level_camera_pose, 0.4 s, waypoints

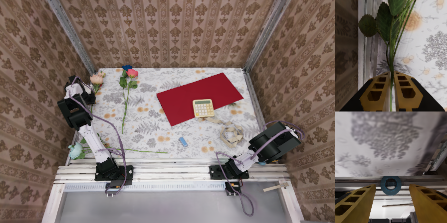R 509 931 240, 0 97 -26, 100 0 -1, 61. L -518 925 620, -3 97 25, 99 -1 15, 4. Camera 948, -1 86 51, 100 2 0
R627733310500597474600500499061 L371731405497597525599499515004

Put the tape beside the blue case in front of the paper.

R627736309500596473600500500062 L370732405497597526599499515000
